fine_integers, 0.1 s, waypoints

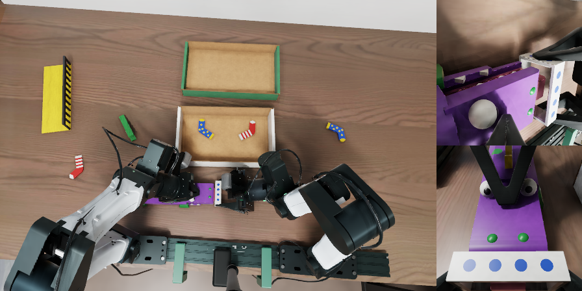R 163 18 27, -7 89 -44, 100 5 -5, 63. L 159 84 48, 3 -64 -77, 7 -77 64, 0. Camera 10 23 925, 31 1 -95, 6 -100 1
16292,1804,2737,-15044,-15337,-8782,6323,15882,8395,4791,24476,918,42,0

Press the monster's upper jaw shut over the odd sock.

16277,3714,2698,-14998,-15464,-8874,2246,14535,9809,2471,25603,1162,-609,0
